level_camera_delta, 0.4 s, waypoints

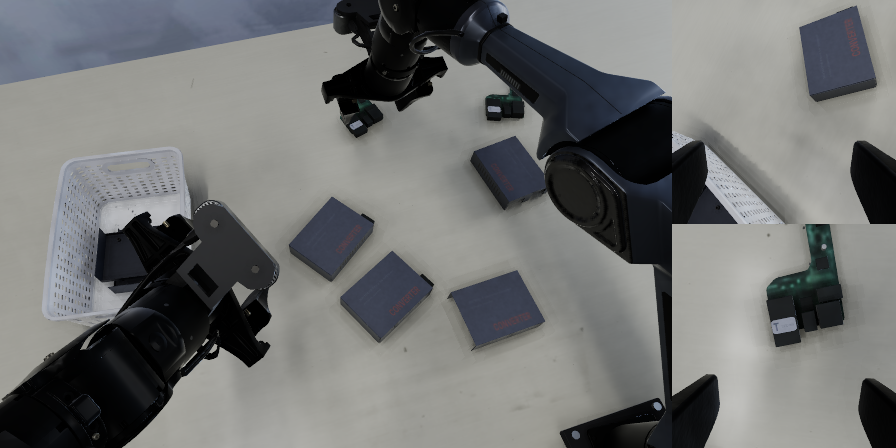R 52 531 467, -14 97 20, 94 7 33, 76. L -107 460 200, 20 70 68, 65 42 -63, 77. Camera 620, 0 88 47, 100 0 0

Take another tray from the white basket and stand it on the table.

R500529542506476493500 L402490534463512556501
